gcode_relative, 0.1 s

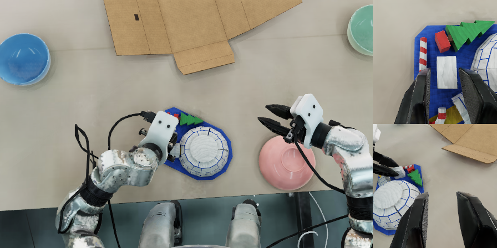R 308 -165 134, 52 75 -41, 77 -62 -17, 28. L 303 45 33, 58 -32 -75, -49 -87 -1, 29. Camera 140 12 826, 22 -1 -98, -5 -100 0

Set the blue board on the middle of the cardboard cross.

T1 G91 G1 X0.0 Y0.0 Z0.0 A0.0 B0.0 C0.0 S28.5
T2 G91 G1 X0.5 Y-0.1 Z-0.7 A0.1 B0.2 C0.1 S28.0
